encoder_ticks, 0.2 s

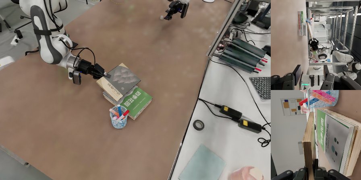R joints -30 13 -7 -156 130 108 -74, 492 -669 126, 95 19 -23, -24 4 -97, 13. L joints -10 50 -15 -92 -90 105 52, 568 34 181, -17 -99 0, 0 0 100, 51. Camera 858 -1155 848, -21 54 -81, 89 45 7
1712,2197,1970,269,3530,3279,1204,13,1936,2620,1882,1001,1021,3239,2644,51

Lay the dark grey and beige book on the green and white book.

1711,2216,1972,276,3528,3271,1200,0,1935,2623,1882,1004,1021,3239,2644,50
